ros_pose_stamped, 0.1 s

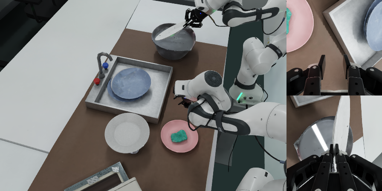R 427 -472 315, 57 -8 -82, 78 -26 57, 6. L 359 16 217, 36 -31 -88, 78 -43 46, 33. Camera 301 799 1192, 19 -60 -77, -96 -29 0
right_pose: {position: {x: 0.4274, y: -0.4723, z: 0.3149}, orientation: {x: 0.763, y: 0.571, z: 0.216, w: 0.212}}
right_gripper: {position: 0.0063}
left_pose: {position: {x: 0.3591, y: 0.0161, z: 0.2166}, orientation: {x: 0.841, y: 0.482, z: 0.079, w: 0.231}}
left_gripper: {position: 0.0330}

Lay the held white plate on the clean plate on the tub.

right_pose: {position: {x: 0.4204, y: -0.4138, z: 0.3190}, orientation: {x: 0.706, y: 0.627, z: 0.269, w: 0.187}}
right_gripper: {position: 0.0004}
left_pose: {position: {x: 0.3612, y: 0.0068, z: 0.2380}, orientation: {x: 0.814, y: 0.506, z: 0.083, w: 0.272}}
left_gripper: {position: 0.0321}
